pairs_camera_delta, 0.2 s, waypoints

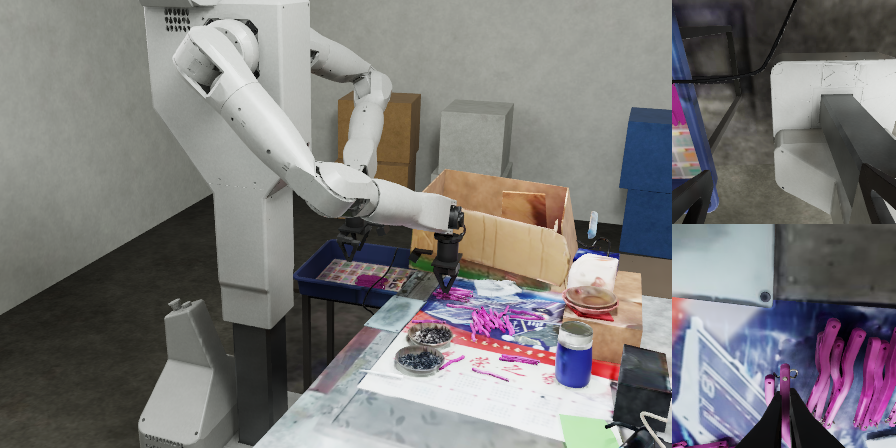R 303 178 1964, 0 94 33, 35 -31 88, 5. L 54 86 2145, -1 94 35, -36 32 -88, 89. Base. Camera 888, 0 -94 -34

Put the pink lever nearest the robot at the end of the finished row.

R: position x=+1 y=+5 z=+1 rotation rx=+0.1 ry=+0.3 rz=+0.0 grip=-5 | L: grip=-1 | base forward=+0 left=+0 turn_left=+0.0
